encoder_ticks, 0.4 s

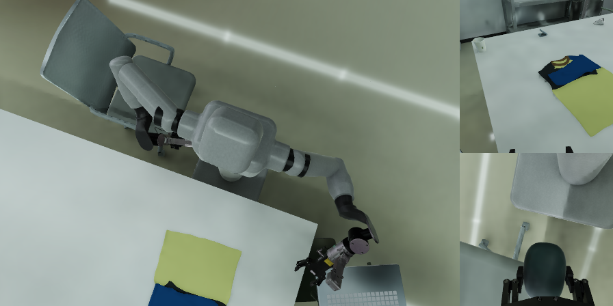R joints -73 60 8 -124 -29 8 56, -10 -302 -68, -28 20 -94, 95 23 -23, 57. L joints 21 40 -55 -119 -12 58 -72, 361 426 268, 75 -35 -56, -40 -92 3, 71. Camera 198 63 1367, -16 -6 -99, -34 94 0
1219,2734,2140,635,1715,2137,2683,57,2291,2508,1422,698,1916,2706,1224,71

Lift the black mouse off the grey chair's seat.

1195,2674,2336,580,1931,2058,2771,16,2291,2508,1422,698,1916,2706,1224,71
